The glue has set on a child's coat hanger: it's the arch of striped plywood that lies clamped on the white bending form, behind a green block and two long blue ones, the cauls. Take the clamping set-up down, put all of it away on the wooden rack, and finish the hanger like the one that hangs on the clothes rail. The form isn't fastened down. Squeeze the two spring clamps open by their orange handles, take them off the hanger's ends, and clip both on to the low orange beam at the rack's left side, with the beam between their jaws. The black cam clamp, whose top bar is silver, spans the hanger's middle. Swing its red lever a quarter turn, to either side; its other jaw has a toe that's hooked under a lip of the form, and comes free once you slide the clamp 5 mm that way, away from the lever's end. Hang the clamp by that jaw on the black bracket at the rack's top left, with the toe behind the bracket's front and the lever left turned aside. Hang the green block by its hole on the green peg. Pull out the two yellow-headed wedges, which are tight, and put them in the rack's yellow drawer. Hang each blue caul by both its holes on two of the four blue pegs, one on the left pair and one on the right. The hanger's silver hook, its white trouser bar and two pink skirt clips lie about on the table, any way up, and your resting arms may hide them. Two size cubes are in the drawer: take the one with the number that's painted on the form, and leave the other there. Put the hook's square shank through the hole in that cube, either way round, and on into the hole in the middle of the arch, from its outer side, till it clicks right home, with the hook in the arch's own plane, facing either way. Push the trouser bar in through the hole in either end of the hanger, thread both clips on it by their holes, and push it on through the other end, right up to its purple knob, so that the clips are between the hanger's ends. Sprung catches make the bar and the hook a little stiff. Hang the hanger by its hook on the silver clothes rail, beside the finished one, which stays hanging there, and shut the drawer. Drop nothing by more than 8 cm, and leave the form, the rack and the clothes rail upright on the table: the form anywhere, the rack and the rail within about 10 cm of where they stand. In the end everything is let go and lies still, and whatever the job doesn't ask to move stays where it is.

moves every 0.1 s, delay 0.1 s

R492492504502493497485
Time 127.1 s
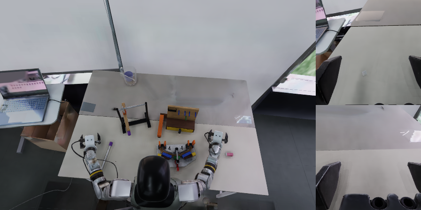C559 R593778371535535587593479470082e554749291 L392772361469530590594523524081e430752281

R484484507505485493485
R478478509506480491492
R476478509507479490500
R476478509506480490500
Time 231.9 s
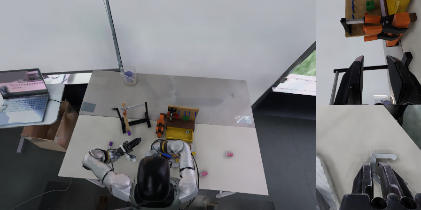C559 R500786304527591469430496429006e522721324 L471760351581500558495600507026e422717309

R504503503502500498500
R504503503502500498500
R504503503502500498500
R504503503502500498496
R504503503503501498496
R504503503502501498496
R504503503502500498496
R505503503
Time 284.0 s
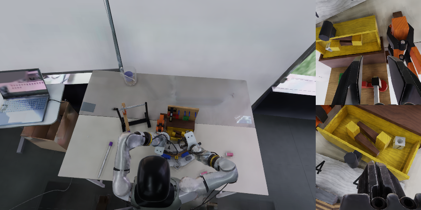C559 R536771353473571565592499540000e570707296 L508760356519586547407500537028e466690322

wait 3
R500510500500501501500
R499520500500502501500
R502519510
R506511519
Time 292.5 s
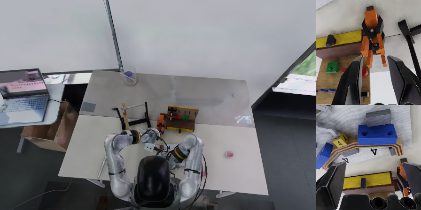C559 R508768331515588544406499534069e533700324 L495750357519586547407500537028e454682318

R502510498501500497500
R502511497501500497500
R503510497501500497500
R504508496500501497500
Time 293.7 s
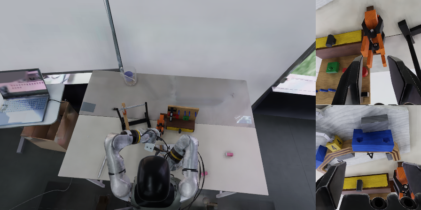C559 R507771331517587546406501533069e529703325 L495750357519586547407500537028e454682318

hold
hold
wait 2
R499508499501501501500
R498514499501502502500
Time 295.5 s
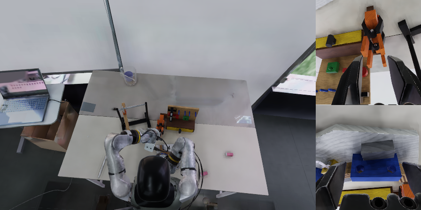C559 R507781330518587546407500536069e526713325 L495750357519586547407500537028e454682318

hold
hold
R499500500500500501460
R499500500500500500460
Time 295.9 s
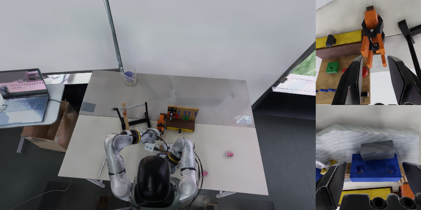C559 R507781330518587546407500536056e526713325 L495750357519586547407500537028e454682318

R500500500500500500460
R500500500500500500460
R500500500500500500460
R500488500
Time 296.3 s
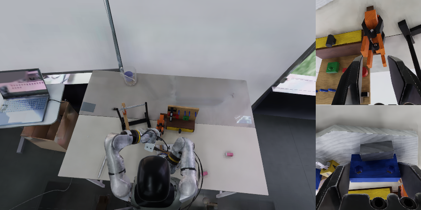C559 R507781330518587546407500535056e526712325 L495750357519586547407500537028e454682318

R500476500
R508469504
R517470506499499500490
R526478510498497500490
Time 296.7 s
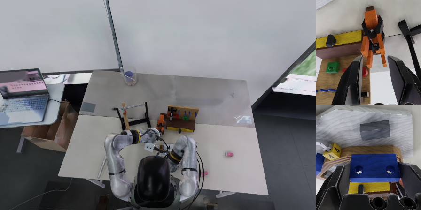C559 R510772333517586548407499536056e531705324 L495750357519586547407500537028e454682318

R529486511498495499490
R533492513498495498490
R522496508498495499490
R523495511498495499490
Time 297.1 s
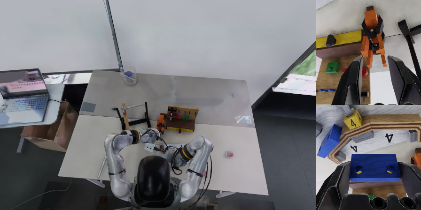C559 R521767338516587547406499534056e545694318 L495750357519586547407500537028e454682318

R526492515499495499490
R533489521500496499490e536490470
R523495513499496498490e527500479
R521493517499495498490
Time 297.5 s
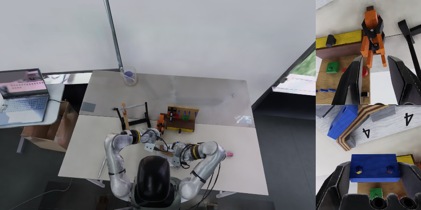C559 R531764343515587547405499532056e554690310 L495750357519586547407500537028e454682318

R520488522500494498490
R527484528501495499490
R521490519500497499490e511503488
R518489522500497499490e507504494
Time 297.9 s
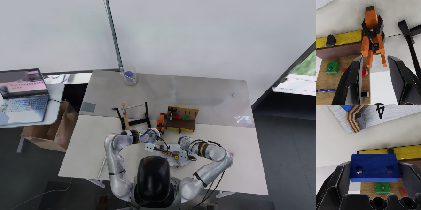C559 R538760350513587547403500526056e559689305 L495750357519586547407500537028e454682318

R514483529501495500490
R516477537502495499490
R512482528501496500490
R506483528501497500490
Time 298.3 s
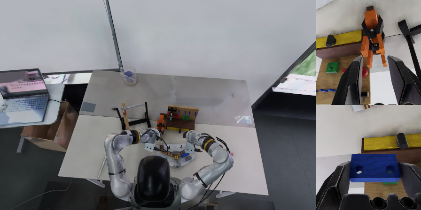C559 R544756358511587547402501520056e559689305 L495750357519586547407500537028e454682318

R502481529502497501490
R500480531503497501490e489501512
R501482526502498501490
R501484522
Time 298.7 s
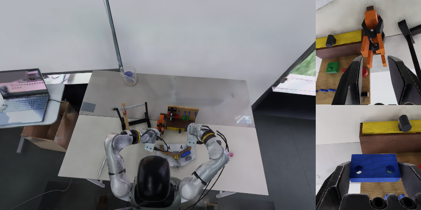C559 R545752366509587548401501516056e555689309 L495750357519586547407500537028e454682318

R500486517502499501490
R500490514
R501492513
R501492513
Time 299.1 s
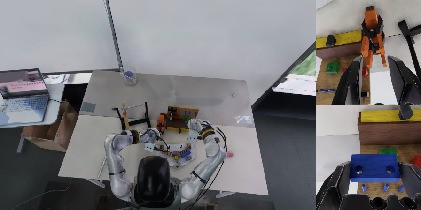C559 R545750371508588548401501514056e553689311 L495750357519586547407500537028e454682318

R500492513
R501492513503500500490
R501492513
R501492510
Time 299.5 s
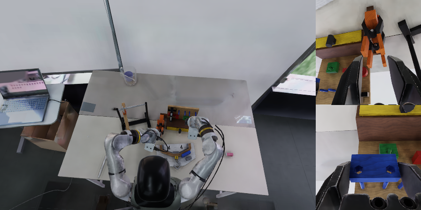C559 R545750374508587548401502513056e551690313 L495750357519586547407500537028e454682318

R501493507
R500494505
R500494505
R500494504
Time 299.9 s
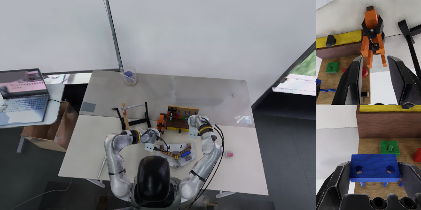C559 R545749375508587548401502513056e550690314 L495750357519586547407500537028e454682318

R500494504
R499495503
R500496503
R499497502
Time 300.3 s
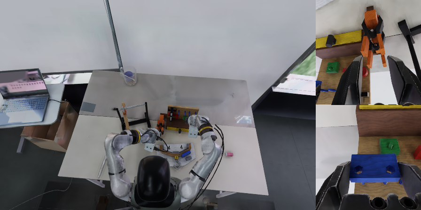C559 R545749375508587549401501513056e550690314 L495750357519586547407500537028e454682318

R499498501
hold
hold
hold
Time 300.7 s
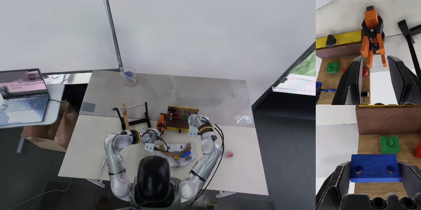C559 R545748376508586550401501514056e550690314 L495750357519586547407500537028e454682318

hold
R498502501
R497504503499500500490
R498504503
R500503501
R502502499
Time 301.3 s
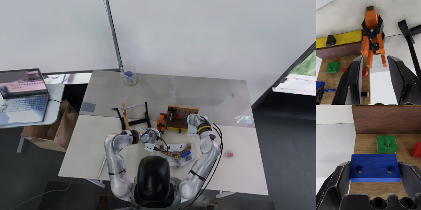C559 R544748377508586550401501513056e549691315 L495750357519586547407500537028e454682318

R501502499
R501502499
R501502499
R501502499
R501502499
hold
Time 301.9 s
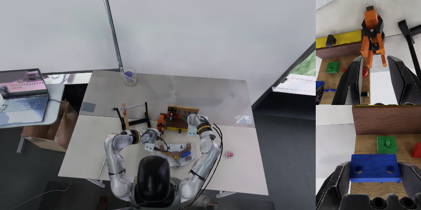C559 R544749376507587549401501513056e549691315 L495750357519586547407500537028e454682318

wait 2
R502501500
R502502500
R502501502
R502500504
R502500505
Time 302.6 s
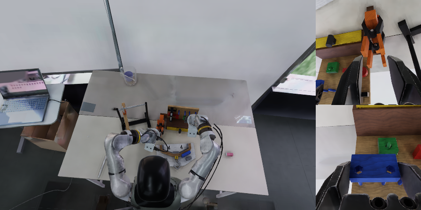C559 R544749377507587549401500514056e548691316 L495750357519586547407500537028e454682318

R501500504
R503500504
R504500503
R504500505
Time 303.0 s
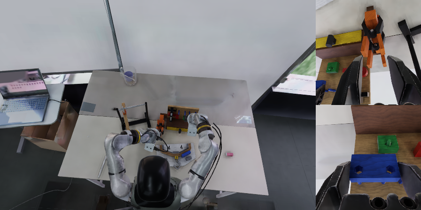C559 R544750378507587549401500514056e547692317 L495750357519586547407500537028e454682318

R502499506
R503499506
R502500503
R502501502
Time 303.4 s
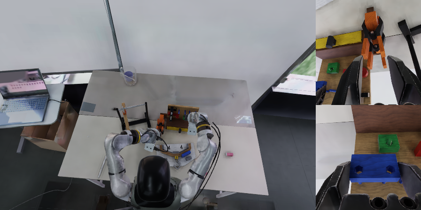C559 R545749379507587549401500514056e546693318 L495750357519586547407500537028e454682318

R501501502
R502501502
R502501501
R502501501
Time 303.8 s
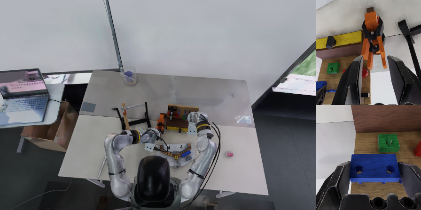C559 R545749379507587549401500514056e546693317 L495750357519586547407500537028e454682318

hold
R502501498500499499490
R502501495
R501500496
R501499497500500499490
R501499494
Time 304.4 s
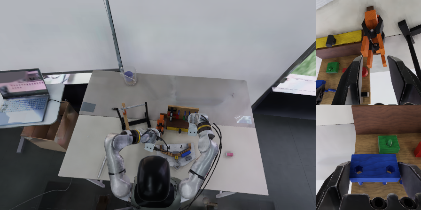C559 R545750378506587549401500513056e548692316 L495750357519586547407500537028e454682318

R501499494
R499498499
R498498503
R499497504
